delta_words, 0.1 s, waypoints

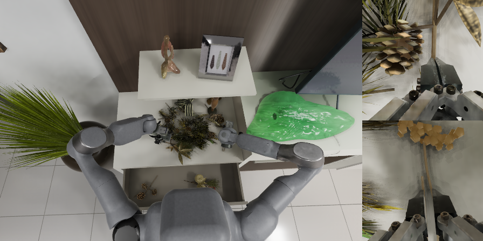R 280 1247 414, 16 95 26, 97 -10 -21, 11. L -113 1239 394, 23 97 -2, -26 4 -96, 3. Camera 1258, -1 91 40, 100 1 0

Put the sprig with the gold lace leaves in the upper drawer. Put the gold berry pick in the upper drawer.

R tipaway 0 close 11 L right 0 tipaway 0 close 3
